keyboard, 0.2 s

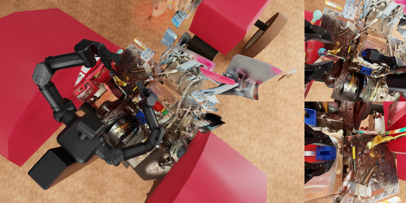R -78 1410 297, -26 93 25, 69 0 72, 38. L -256 1097 411, 21 97 -13, -42 -3 -91, 52. Camera 1586, 0 99 15, 100 0 0

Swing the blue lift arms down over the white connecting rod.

R> d6 r5 s5 i4 j4 x6
